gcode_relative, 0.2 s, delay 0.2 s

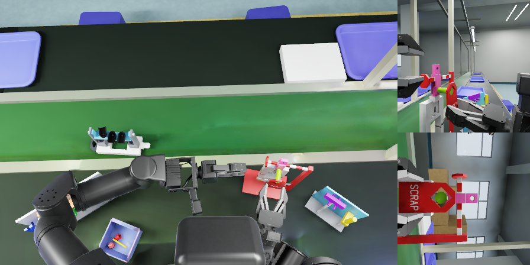R 305 -214 205, 96 -20 19, -20 -98 0, 49. L 339 -89 317, 8 -100 0, 1 0 -100, 33. Camera 76 23 1252, 38 2 -92, 1 -100 -2

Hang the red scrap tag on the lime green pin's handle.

T1 G91 G1 X3.0 Y-0.7 Z-0.1 A0.0 B0.0 C0.0 S5.8
T2 G91 G1 X0.0 Y0.0 Z0.0 A0.0 B0.0 C0.0 S33.7
